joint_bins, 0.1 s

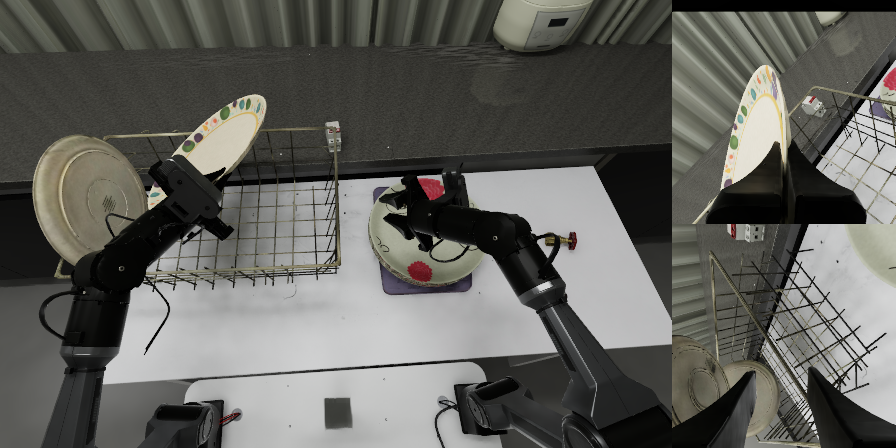R joints 15 73 -67 36 45 56, 334 -114 294, 57 56 -59, -54 -28 -79, 37. L joints -7 67 -73 -36 36 72, 351 173 396, 84 -44 -31, -54 -63 -56, 3. Camera 4 5 865, 47 -3 -88, -6 -100 0

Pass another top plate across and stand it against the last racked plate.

127 125 135 124 126 131 96 137 127 127 117 134 129 0
